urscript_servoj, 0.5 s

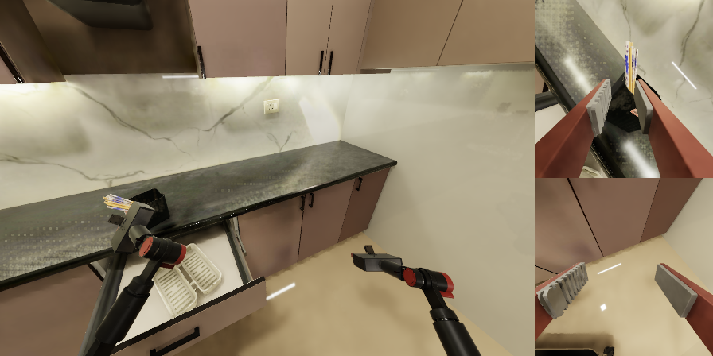R joints 112 -77 -86 -76 17 53 -9, 605 -403 -131, 73 0 -69, 0 -100 1, 70. L joints -101 -92 117 -112 70 89 -97, 557 527 152, 61 76 -23, 67 -35 65, 23. Torso joints 497. Base. Camera 100 1 579, 86 3 -51, 2 -100 -2
servoj([1.9584, -1.3424, -1.5000, -1.3325, 0.2931, 0.9317, -0.1542]) # right
rq_move(0) # right
servoj([-1.7687, -1.6132, 2.0395, -1.9585, 1.2216, 1.5510, -1.6954]) # left
rq_move(171) # left
set_torso([0.497])
set_base([0.000, 0.000, 0.0000])

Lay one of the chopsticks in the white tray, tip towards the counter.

servoj([-1.7639, -1.5096, 1.9512, -1.8114, 1.2858, 1.4054, -1.9347]) # left
rq_move(175) # left
set_base([0.000, 0.000, 0.0005])
